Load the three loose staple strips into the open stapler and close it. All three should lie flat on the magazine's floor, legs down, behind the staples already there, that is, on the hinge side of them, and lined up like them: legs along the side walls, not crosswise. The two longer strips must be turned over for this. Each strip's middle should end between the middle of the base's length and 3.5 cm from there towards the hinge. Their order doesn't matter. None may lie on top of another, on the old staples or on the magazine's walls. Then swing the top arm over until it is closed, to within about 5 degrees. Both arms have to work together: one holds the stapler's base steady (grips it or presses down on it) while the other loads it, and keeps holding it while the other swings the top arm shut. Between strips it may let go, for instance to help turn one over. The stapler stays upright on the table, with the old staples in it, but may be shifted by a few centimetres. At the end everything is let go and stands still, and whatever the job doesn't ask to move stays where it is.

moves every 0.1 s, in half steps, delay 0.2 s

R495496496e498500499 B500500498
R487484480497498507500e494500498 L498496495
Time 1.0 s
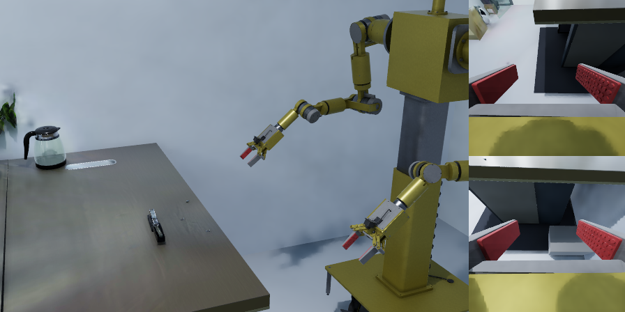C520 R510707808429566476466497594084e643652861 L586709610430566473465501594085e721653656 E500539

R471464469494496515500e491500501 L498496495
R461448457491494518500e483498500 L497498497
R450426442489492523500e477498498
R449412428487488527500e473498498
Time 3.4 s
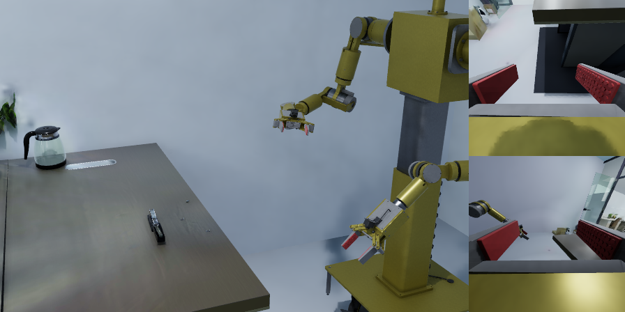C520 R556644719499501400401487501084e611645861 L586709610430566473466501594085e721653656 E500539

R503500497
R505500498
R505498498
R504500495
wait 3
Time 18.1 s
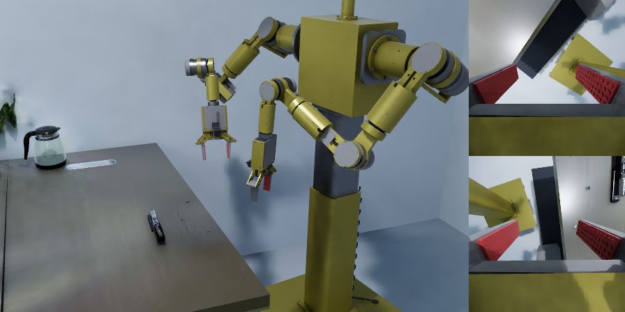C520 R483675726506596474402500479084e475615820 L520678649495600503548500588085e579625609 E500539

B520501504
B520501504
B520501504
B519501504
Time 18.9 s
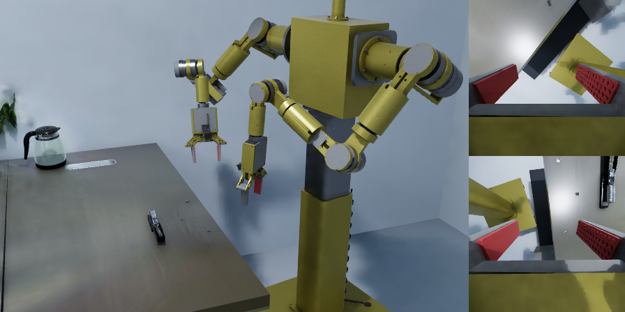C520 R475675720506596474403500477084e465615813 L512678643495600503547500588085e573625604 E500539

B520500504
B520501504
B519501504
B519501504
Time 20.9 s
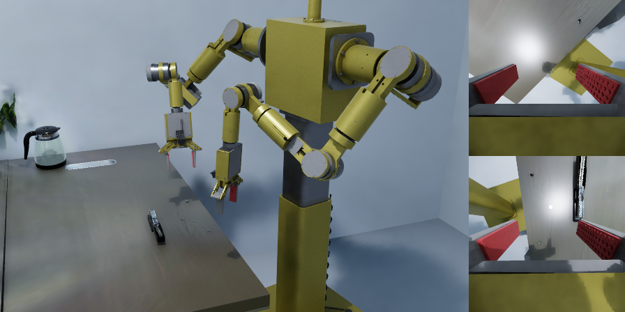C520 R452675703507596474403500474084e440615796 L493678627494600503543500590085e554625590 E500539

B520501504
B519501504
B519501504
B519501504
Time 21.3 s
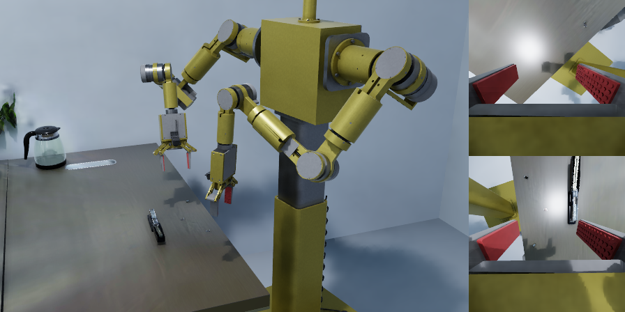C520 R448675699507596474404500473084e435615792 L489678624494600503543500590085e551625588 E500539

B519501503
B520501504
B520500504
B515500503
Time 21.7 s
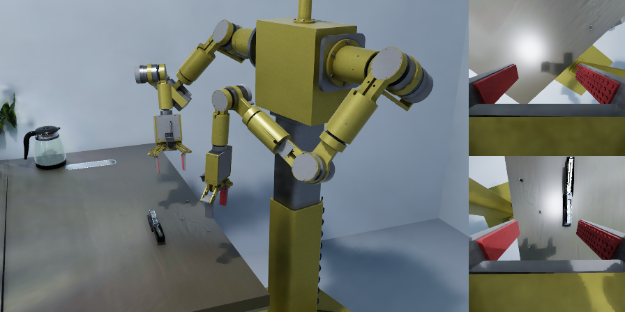C520 R444675696507596474404500473084e431615789 L486678621494600503542500591085e548625585 E500539

B509500502
hold
hold
hold
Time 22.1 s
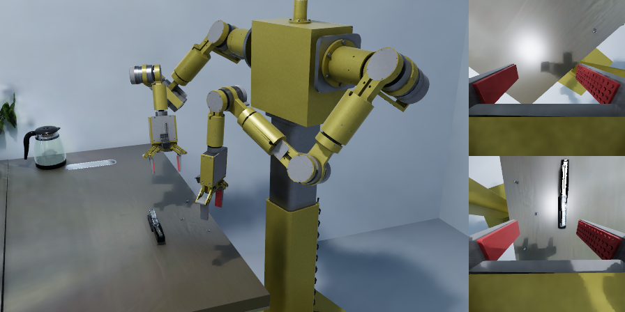C520 R440675693507596474404500472084e426616786 L482678618494600503542500591085e544626583 E500539

hold
R500514500e500514500 L500516500e500514500
R500528500e500528500 L500530500e500528500
R502534501e497536498 L502534501e496538500
R500538500e496540500 L500536500e496542500
R500536500e498536499 L500536500e498538499
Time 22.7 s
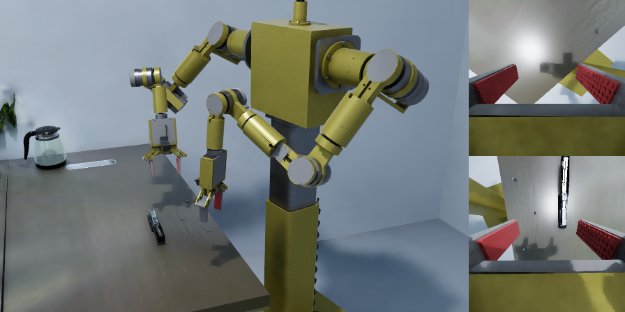C520 R440678693507596475404500473084e427617786 L482680619494600503542500591085e545627583 E500539

R500534500e500536500 L500534500e500536500
R502534501e497536498 L503532499e496538500
R500524500e494526498 L500524500e496528500
R500512500e498512499 L498512499e498512499
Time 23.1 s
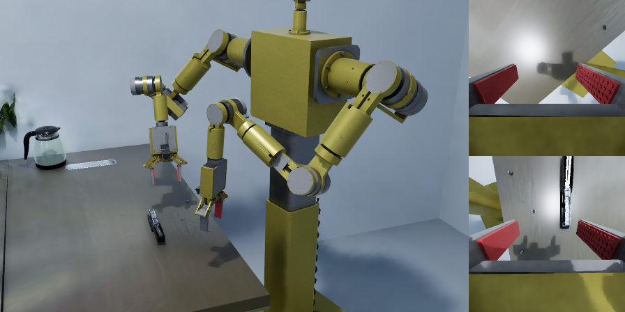C520 R440685693507596475404500473084e427624786 L482687618494600503542500591085e545634583 E500539

R500506500e498506499 L500506500e498506499
R500506500e497506498 L500506500e497508501
R500506500e497508498 L500506500e496508499
R500504500e495508497 L500504500e494508498
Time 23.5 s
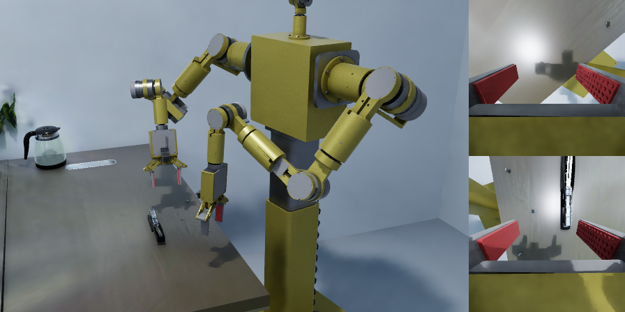C520 R440688693507596474404500472084e426628786 L482690619494600503542499591085e545638583 E500539

R501504498e495508497 L500506500e494510498
R500506500e494510498 L500506500e494512498
R502506501e492510497 L502504501e494512498
R500508500e497508501 L500508500e498510499
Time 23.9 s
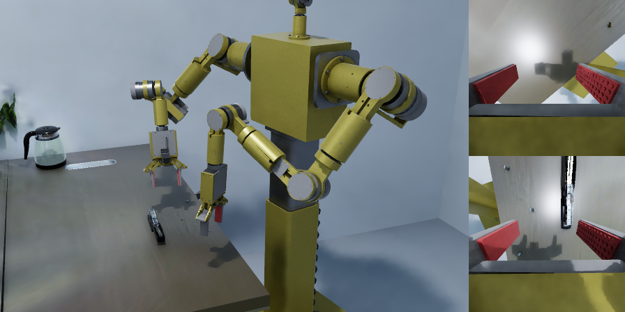C520 R440689693507596475404500473084e427628786 L482691619494600503542500591085e545638583 E500539

R500506500e498506499 L500506500e498504499
R500506500e498506499 L500506500e497506501
R500504500e497506498 L500504500e497508501
R500504500e497508498 L500504500e496508499
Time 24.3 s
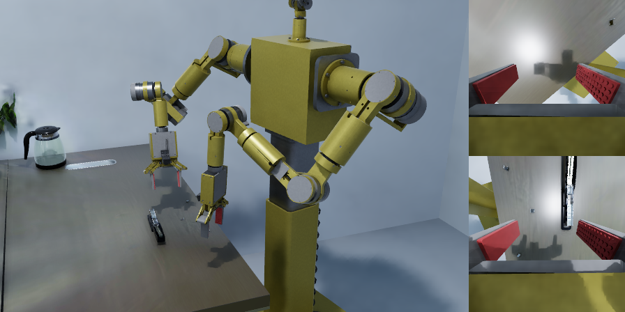C520 R440690693507596474404500472084e426630786 L482692619494600503542500591085e545640583 E500539

Re497506498 L500504500e496508499
Re494504498 Le494506498
Re494504498 Le495506497
Re494504498 Le494506498
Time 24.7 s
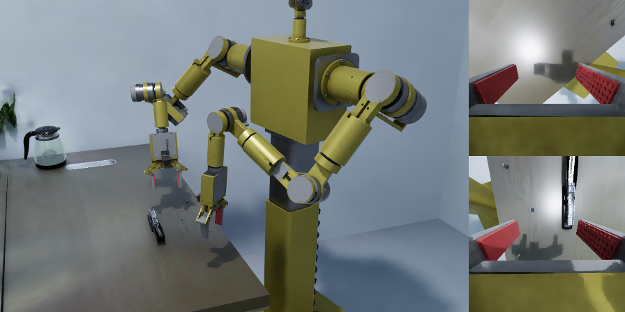C520 R441691694507597475404500472084e426630785 L482693618494600503542500591085e545640583 E500539

Re494504498 Le494506498
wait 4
R509506494506500502482
R517512489512502503482
R523510484515500503486
R519508486512500503500
R518508483509500504487
R521512485512500503485
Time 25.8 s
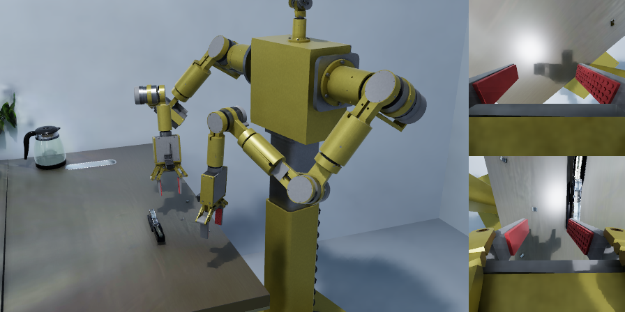C520 R443693692506598483404501473061e426631777 L482693619494600503542500591085e545640583 E500539

R523512484515500503488
R520508484512500503500
R519508486512500503486
R519512486512500503485e531524441
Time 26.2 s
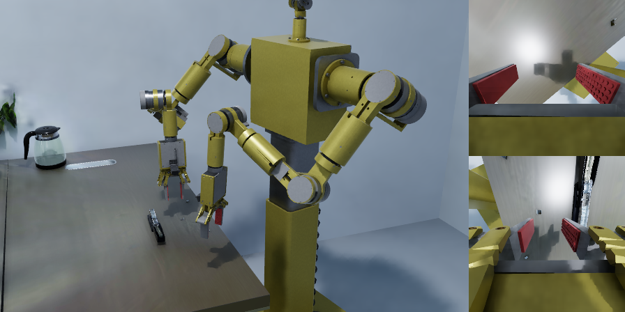C520 R448696689503600493404501474045e427633763 L482693618494600503542500591085e545640583 E500539

R519510486512500503489e536530445
R520510487511502502500
R514508490506502502500
R509510494504500501496
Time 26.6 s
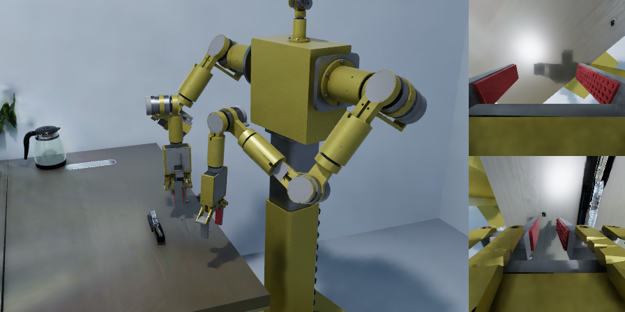C520 R451698687500600503403501474029e431636751 L482693618494600503542500591085e545640583 E500539

R508512495e520518487
R505512496502500501500e521520490
R508514495503500499500
R505512496
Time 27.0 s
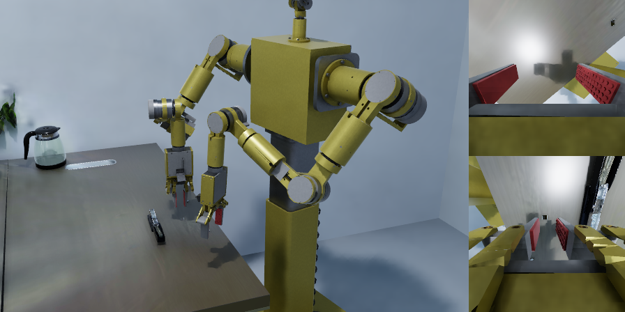C520 R453700685499600506403500475026e434637747 L482693618494600503542500591085e545640583 E500539

R504510498503500502500
R503508499
R503506499
R500508500
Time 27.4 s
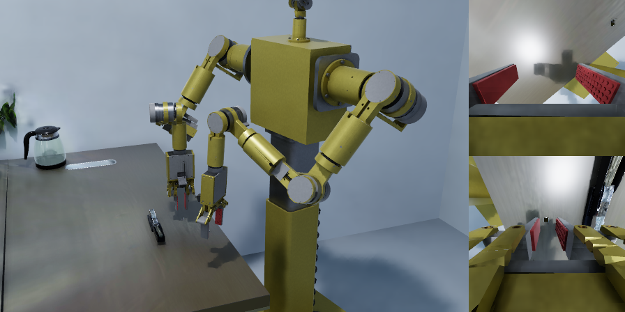C520 R453702685498600508403500475026e436638745 L482693618494600503542500591085e545640583 E500539

R500508500
R500508500
R500508500
R502506501
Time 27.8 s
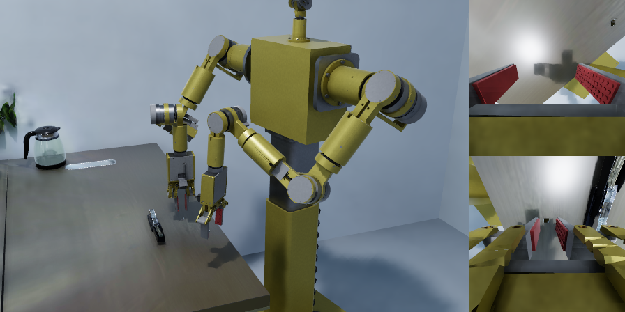C520 R453703685498600508403500475026e436639745 L482693618494600503542500591085e545640583 E500539

R502506501
R500506500
R500504500
R500504500
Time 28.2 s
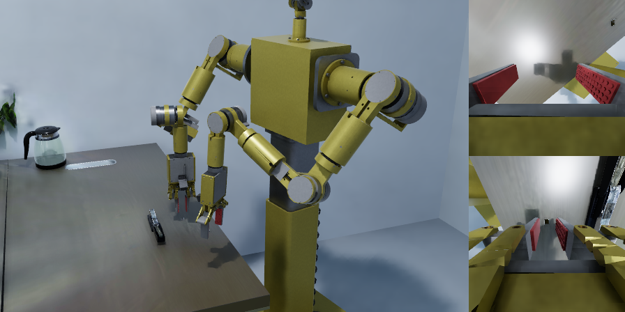C520 R454705684498600508403500475026e437639745 L482693618494600503542500591085e545640583 E500539

R500506500
R500506500
R500506500
R500506500
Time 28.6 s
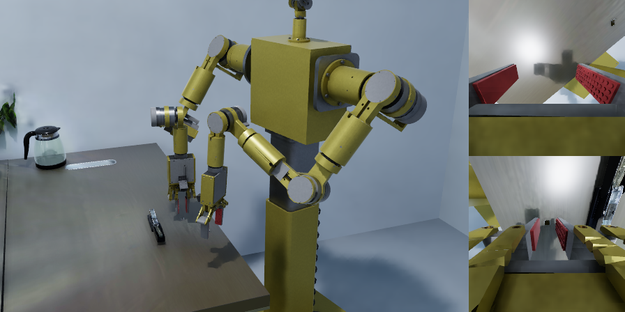C520 R454705684498600508403500475026e437640746 L482693618494600503542500591085e545640583 E500539

R500504500
R500504500
hold
hold
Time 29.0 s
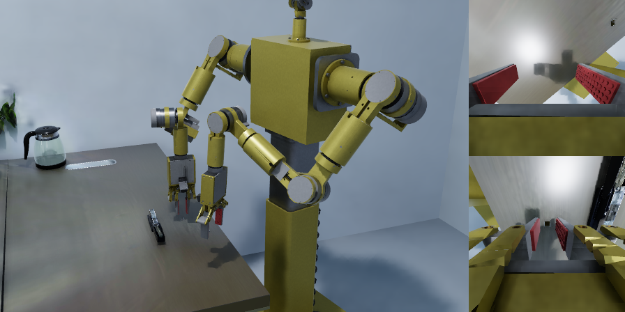C520 R454706684498600508403500475026e437640746 L482693618494600503542500591085e545640583 E500539

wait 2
R500504500
R500506500
R502506501
R500504500
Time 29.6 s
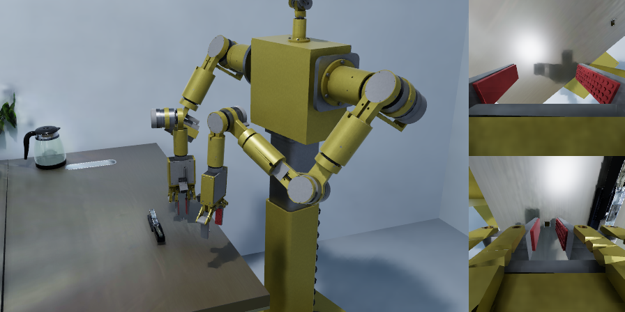C520 R454707684498600508403500475026e437640746 L482693618494600503542500591085e545640583 E500539

R500504500
R499506502
R499506502
R500506500
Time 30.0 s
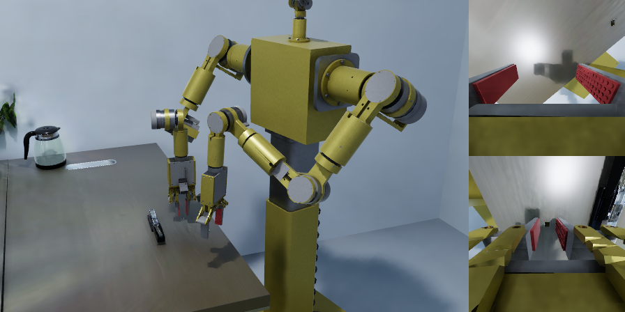C520 R454708684498600508403500475026e438640746 L482693618494600503542500591085e545640583 E500539

R500506500
R500506500
R500506500
R500506500
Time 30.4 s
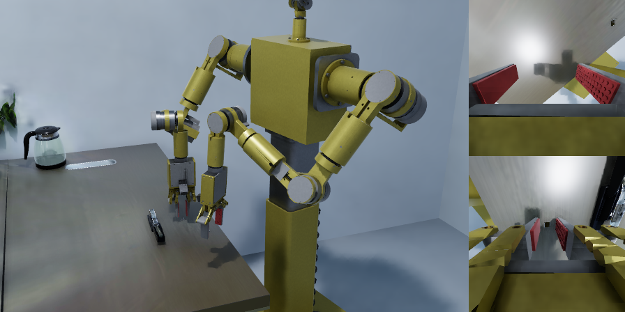C520 R454709684498600508403500475026e438641747 L482693618494600503542500591085e545640583 E500539

R500506500
R499506502
R499506502
R500504500
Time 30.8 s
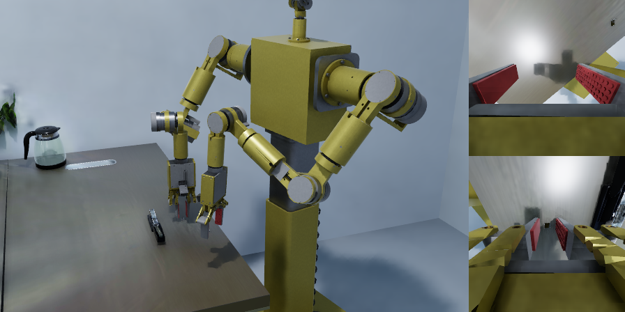C520 R454710684498600508403500475026e438641747 L482693618494600503542500591085e545640583 E500539

R500504500
R500506500
R500506500
R500506500
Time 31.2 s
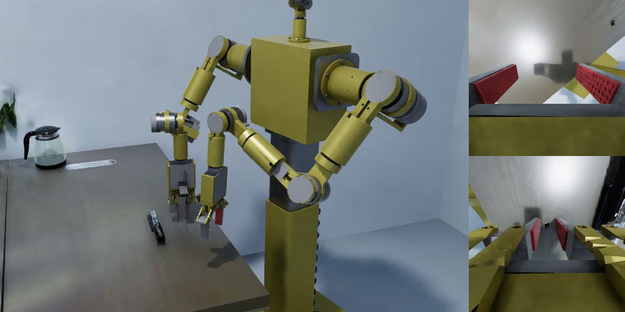C520 R454710684498600508403500475026e438641747 L482693618494600503542500591085e545640583 E500539

R500506500
R500504500
R500504500
R500506500
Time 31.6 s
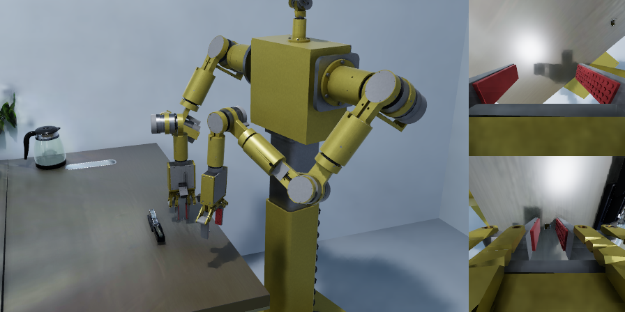C520 R454712684498600508403500475026e438642747 L482693618494600503542500591085e545640583 E500539

R500506500
R500506500
R500506500
R500506500
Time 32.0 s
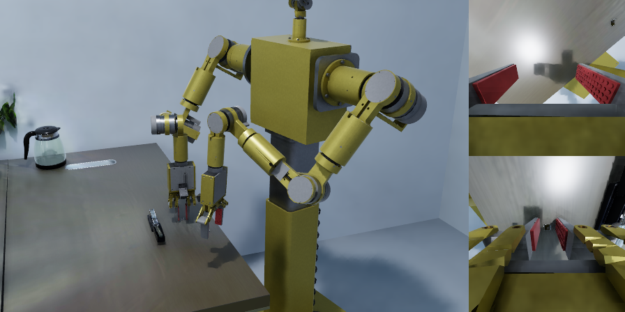C520 R454712684498600508403500475026e438642748 L482693618494600503542500591085e545640583 E500539

R500504500
R500506500
R500506500
R500506500
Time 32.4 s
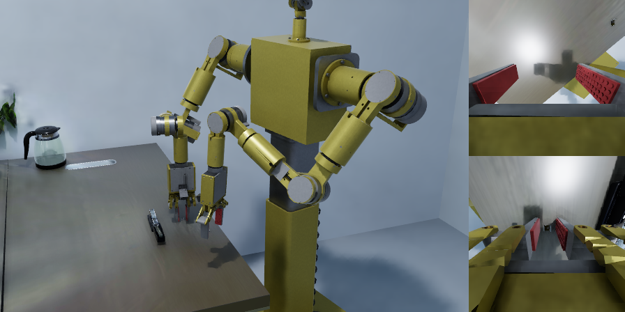C520 R454713684498600508403500475026e438642748 L482693618494600503542500591085e545640583 E500539

R500500500
R500500500
R500500500
R500498500
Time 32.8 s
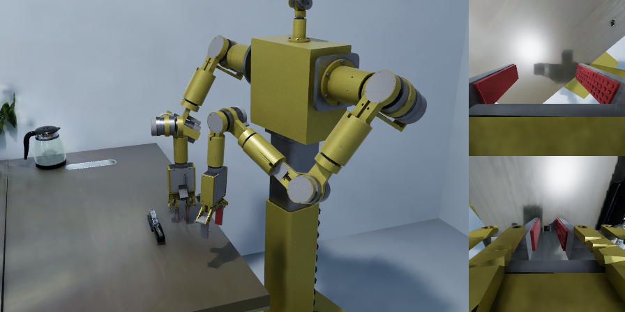C520 R454714684498600508403500475026e439642748 L482693618494600503542500591085e545640583 E500539

R500498500
hold
R500500500500500500490
R500500500500500500490
R500500500500500500493
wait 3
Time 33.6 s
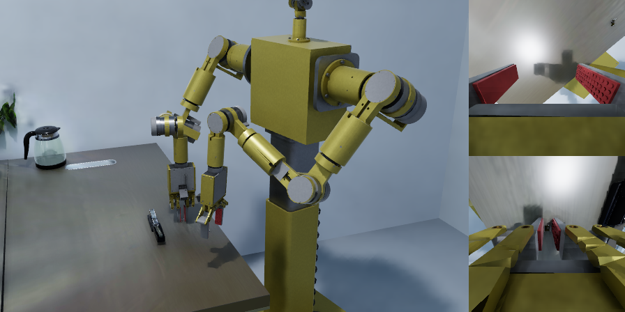C520 R454714684498600508403500475014e439642748 L482693618494600503542500591085e545640583 E500539

R501500498500500500493
R500500500500500500493
R500500500500500500495
hold
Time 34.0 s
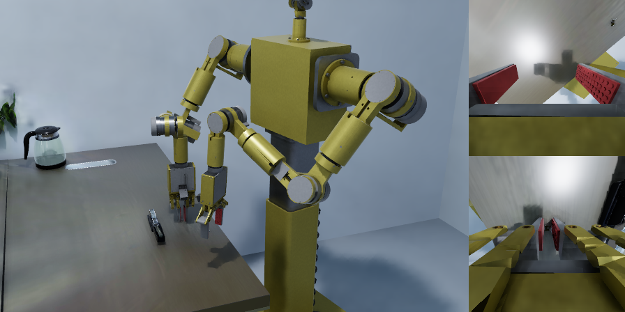C520 R454714684498600508403500475012e439642748 L482693618494600503542500591085e545640583 E500539

hold
hold
R500502500500500500504
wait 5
R499478502496500499500
R499458502491500496500
R499472502478498493500
R497492501468498491500
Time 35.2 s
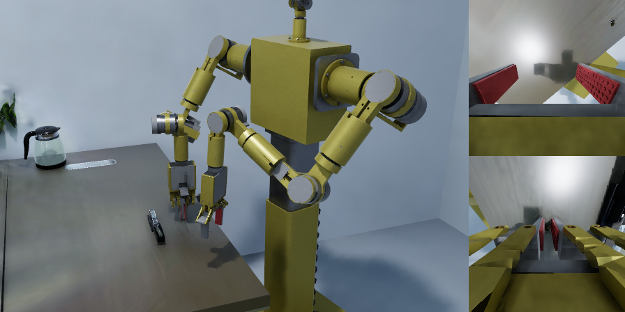C520 R454711685499600506404501474011e438642751 L482693618494600503542500591085e545640583 E500539

R498500503464500489500
R497502508464500489500
R499502509466498490500
R499504509467498488500e513490626
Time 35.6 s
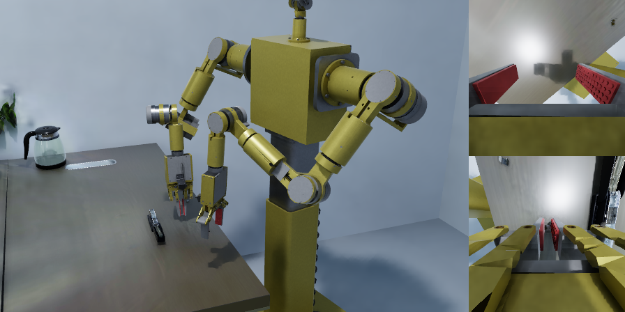C520 R454708684506598481404501473011e436644770 L482693618494600503541500591085e545640583 E500539

R499504509467500488500e518480626
R497504512467500488500
R498504511467498488500
R497508512467500488500
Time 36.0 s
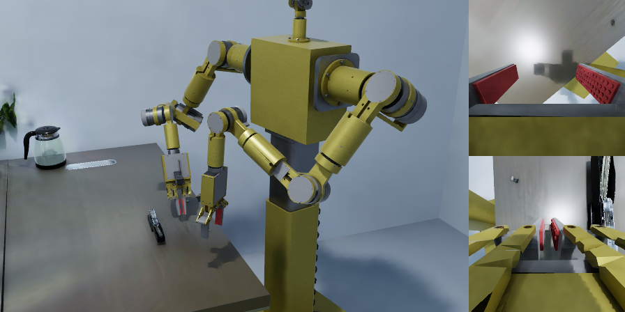C520 R454707683515588456404501470011e440642795 L482693618494600503541500591085e545640583 E500539

R498508513467500488500
R498508513467500488500
R501508510467500488500
R502508508468500486500
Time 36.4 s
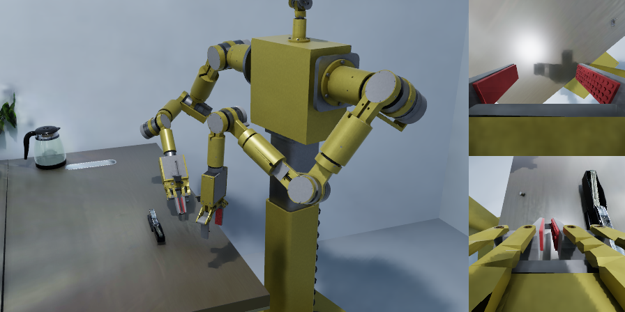C520 R454706684523571434405501468011e450639815 L482693618494600503541500591085e545640583 E500539

R501506506467500485500e577538510
R502500501465502487500
R499502502467502485500
R500500500465500484500
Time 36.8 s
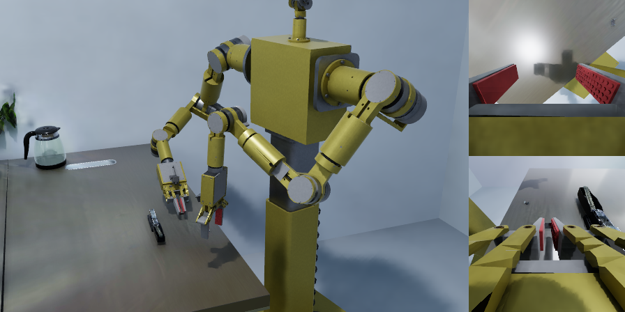C520 R453707685529550418406500466011e464644820 L482693618494600503542500591085e545640583 E500539

R498504499479500491500
R497506498
R500504500497500501500
R500504500
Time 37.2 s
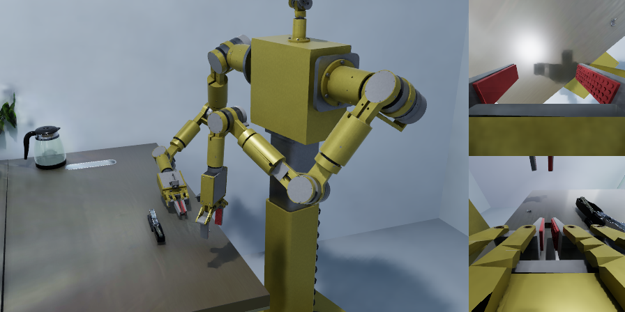C520 R454708686533531411406501466011e475652815 L482693618494600503542500591085e545640583 E500539

R497506501
R499506502498500499500
R500504500
R500504500498500499500
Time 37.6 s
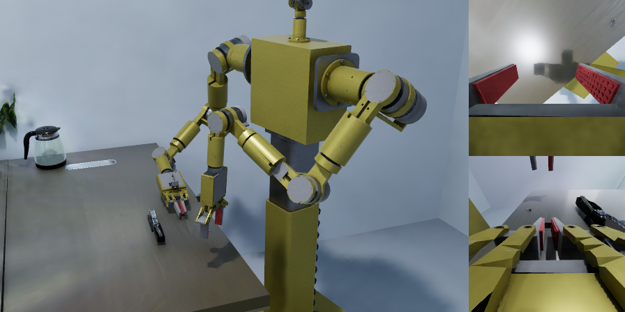C520 R454709686533530411406501466011e475652815 L482693618494600503542500591085e545640583 E500539

R500506500
R500506500498500499500
R499504502
hold
